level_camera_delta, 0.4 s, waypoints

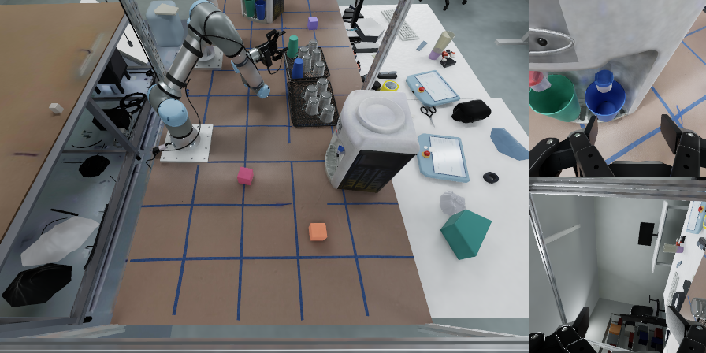R 107 733 1241, 90 -20 38, 24 97 -4, 87. L -56 789 1878, 38 76 52, 86 -8 -50, 74. Camera 1004, -2 88 48, 100 2 0

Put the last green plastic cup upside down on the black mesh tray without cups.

R500500500500500500501 L493501502501500500501
